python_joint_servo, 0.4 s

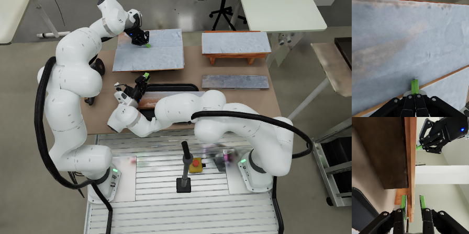R joints 69 53 7 -71 -87 76 38, 461 149 129, 87 -49 0, 1 1 100, 29. L joints -1 26 -12 -86 -28 118 3, 678 141 139, -1 -50 -86, -3 -86 50, 0. Camera -229 18 1069, 42 -1 -91, -6 -100 -2
right.servo_j([1.197, 0.925, 0.122, -1.245, -1.527, 1.334, 0.664])
right.gripper.move(0.029)
left.servo_j([-0.023, 0.462, -0.215, -1.499, -0.481, 2.068, 0.061])
left.gripper.move(0.000)

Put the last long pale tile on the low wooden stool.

right.gripper.move(0.028)
left.servo_j([-0.019, 0.416, -0.219, -1.571, -0.500, 2.082, 0.076])
